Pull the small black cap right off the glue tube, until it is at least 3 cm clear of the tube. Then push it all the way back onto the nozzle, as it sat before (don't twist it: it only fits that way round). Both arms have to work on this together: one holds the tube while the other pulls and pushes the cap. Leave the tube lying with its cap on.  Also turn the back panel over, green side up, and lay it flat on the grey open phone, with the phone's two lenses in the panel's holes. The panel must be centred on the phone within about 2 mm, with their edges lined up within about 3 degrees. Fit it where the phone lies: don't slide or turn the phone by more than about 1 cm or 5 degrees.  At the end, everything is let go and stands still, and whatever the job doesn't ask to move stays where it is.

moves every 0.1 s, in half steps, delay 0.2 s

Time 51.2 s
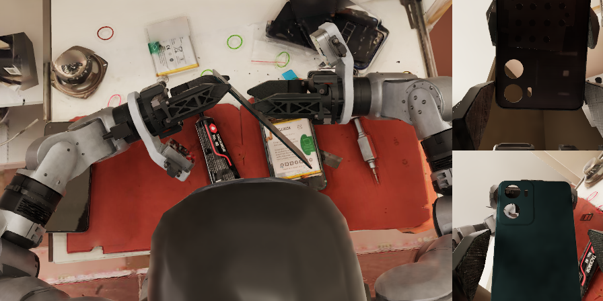C575 R508647306400499498498585553082e569641269 L503645310592482534498586551074e440641255

R489472509511504509500
R491470511511504507500
R497468512511504507500
R500468514511504507500
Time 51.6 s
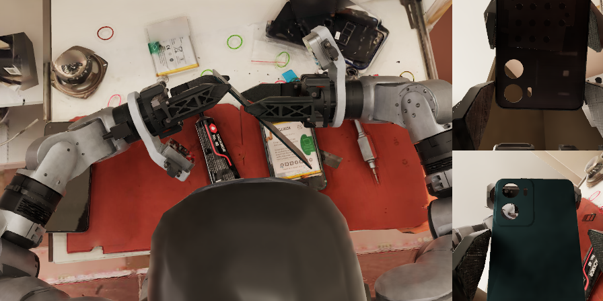C575 R506648305400498498497585552082e569642269 L503645310592482534498586551074e440641255

R500468514511504507500
R500468514511504507500
R500468514511504507500
R500468514511504507500
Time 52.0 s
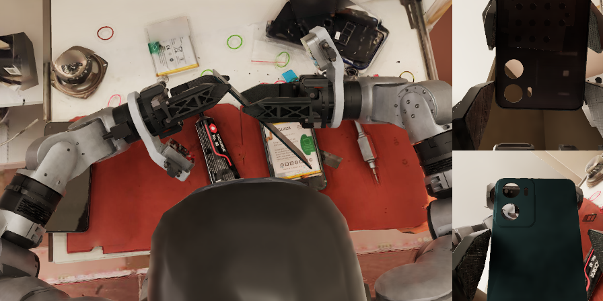C575 R506648305400499498498585552082e569642269 L503645310592482534498586551074e440641255

R500470514511504507500
R500470514511504507500
R500470514511504507500
R500470514511504507500
R500470514511504509500
R501474512509502507500
R501482508506502505500
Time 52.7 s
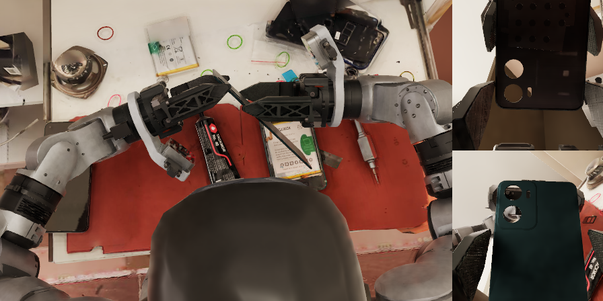C575 R506646306400497499497584554082e569642269 L503645310592482534498586551074e440641255

R501486506
R501486506
R501488506
R500490504
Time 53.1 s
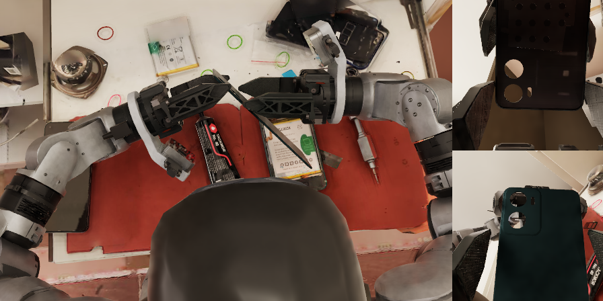C575 R506645307400496499496583555082e569642269 L503644310592482534498586551074e440641255

R500490504
R502490504
R502490504
R502490504
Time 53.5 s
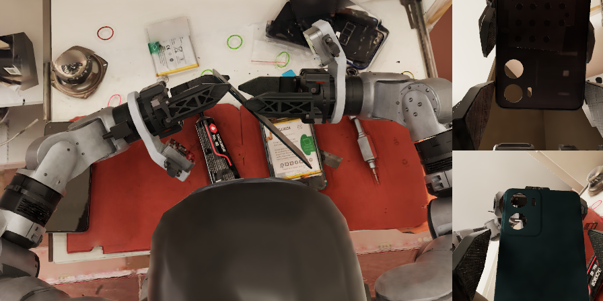C575 R506645307400496499496583555082e569642269 L503644310592482534498586551074e440641255

R502490504
R502490504
R502490504
R500492504
R500494502
R500496502
R500496502
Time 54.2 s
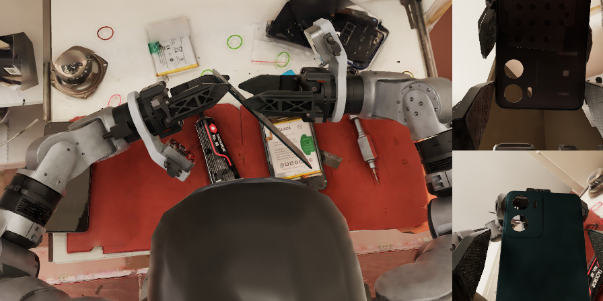C575 R506644307400496499496583556082e569642269 L503644310592482534498586551074e440641255

R500496502
R500496502
R500496502
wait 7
R504508500496498498500
R506514501492498495500
R508520501489498495500
R506520499491498493500
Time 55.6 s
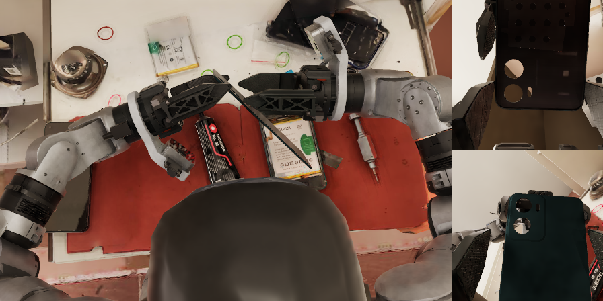C575 R506643307400495499495583556082e569641269 L503644310592482534498586551074e440641255

R504516496494498495500
R503516492
R499516490
R497518490
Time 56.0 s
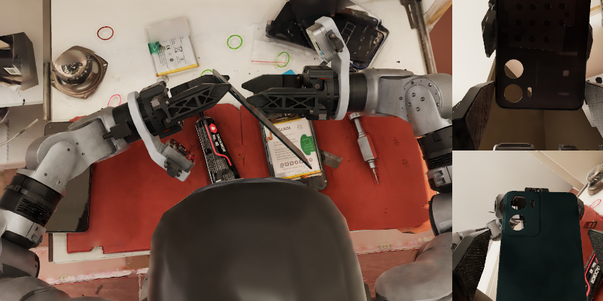C575 R507645307400496498496584553082e569641270 L503644310592482534498586551074e440641255

R493514489
R493512491
R495510491
R497508494
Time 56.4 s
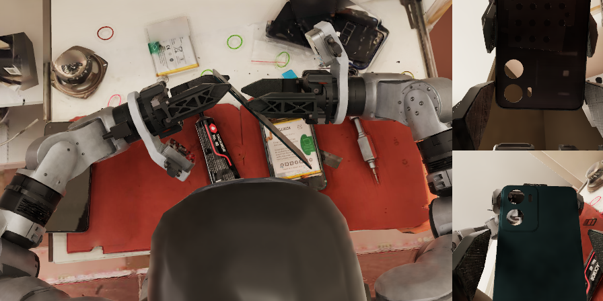C575 R507646306400497498497585553082e569642269 L503644310592482534498586551074e440641255

R498506496
R498506496
R498506496
R498506496
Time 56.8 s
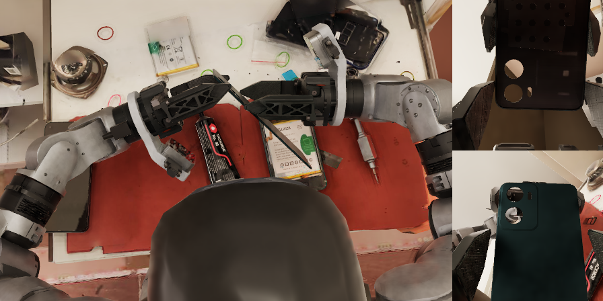C575 R506646306400497498497585553082e569642269 L503644310592482534498586551074e440641255

R498506496
R498506496
R498506496
R498506498
R500504498
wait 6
R500502500500502498494
R500502500500502498494
R500500500500500500488
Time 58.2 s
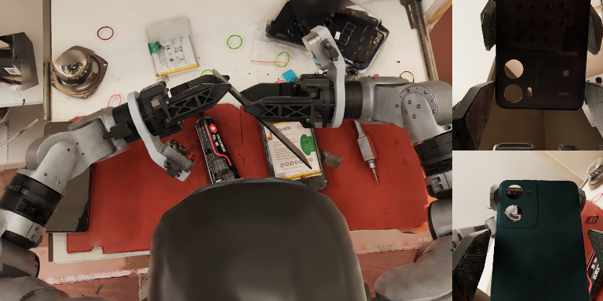C575 R506647305400497498497585552080e569642268 L503644310592482534498586551074e440641255

R500496502500500502488
R500496502500500500488
R500496502500500500494
R500496502500500500494
